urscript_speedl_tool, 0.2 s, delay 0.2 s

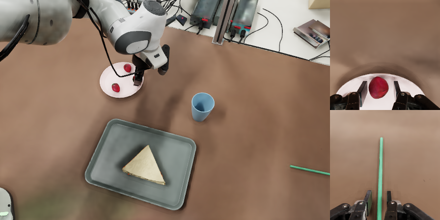R 591 734 139, -58 81 12, 22 1 98, 28. L -118 725 531, -26 97 0, -6 -2 -100, 48. Camera 754, 0 88 47, 100 0 0

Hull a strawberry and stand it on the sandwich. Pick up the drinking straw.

speedl(in_tool([0.001, -0.001, 0.000, 0.00, 0.00, 0.00]), a=5) # right
rq_move(173) # right
speedl(in_tool([0.000, 0.000, 0.000, 0.00, 0.00, 0.00]), a=5) # left
rq_move(116) # left
